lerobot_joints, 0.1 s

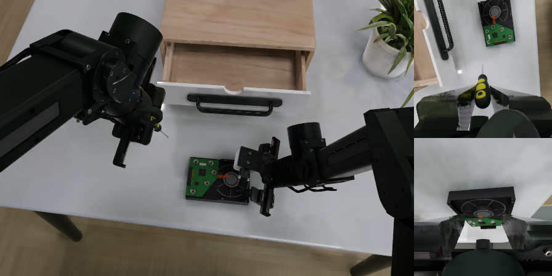R joints 13 137 63 4 -36 -64, 367 -58 46, 10 66 -74, -99 14 -1, 57. L joints -19 99 75 -47 1 -97, 367 125 282, 26 -11 -96, -94 20 -28, 19. Camera 81 12 817, 44 3 -90, 9 -100 1
{"right_j1.pos": 12.5, "right_j2.pos": 137.3, "right_j3.pos": 63.5, "right_j4.pos": 4.1, "right_j5.pos": -36.0, "right_j6.pos": -64.2, "right_grip.pos": 68, "left_j1.pos": -19.0, "left_j2.pos": 98.8, "left_j3.pos": 75.1, "left_j4.pos": -47.2, "left_j5.pos": 1.1, "left_j6.pos": -97.4, "left_grip.pos": 23}

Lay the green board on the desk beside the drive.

{"right_j1.pos": 15.5, "right_j2.pos": 134.9, "right_j3.pos": 65.1, "right_j4.pos": 0.8, "right_j5.pos": -35.5, "right_j6.pos": -62.9, "right_grip.pos": 69, "left_j1.pos": -14.6, "left_j2.pos": 95.9, "left_j3.pos": 75.9, "left_j4.pos": -47.2, "left_j5.pos": 3.4, "left_j6.pos": -88.5, "left_grip.pos": 0}
